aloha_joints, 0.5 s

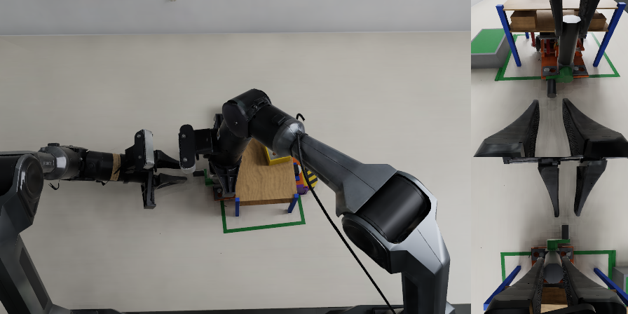R joints 41 121 -96 15 62 -60, 308 37 104, -3 27 -96, 100 10 -1, 22. L joints 2 127 -51 99 -62 -26, 326 117 43, 9 -87 -49, -100 -10 -1, 28. Camera 3 3 850, 41 -1 -91, -2 -100 0
[0.036, 2.215, -0.895, 1.723, -1.077, -0.446, 0.28, 0.721, 2.119, -1.675, 0.254, 1.086, -1.049, 0.22]

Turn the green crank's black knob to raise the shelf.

[0.037, 2.209, -0.894, 1.725, -1.091, -0.457, 0.28, 0.721, 2.119, -1.675, 0.254, 1.086, -1.049, 0.00]
